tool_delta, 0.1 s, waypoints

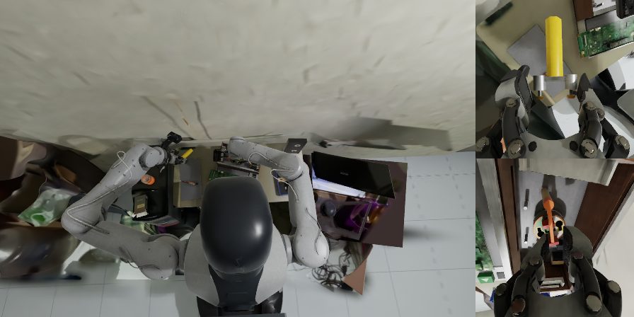R -39 1236 417, -9 98 16, 1 -16 99, 18. L -310 1081 350, 36 91 22, 85 -23 -47, 59. Camera 1280, -1 95 31, 100 2 0

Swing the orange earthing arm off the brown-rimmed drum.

R499496513501501499499 L500501500500500500460
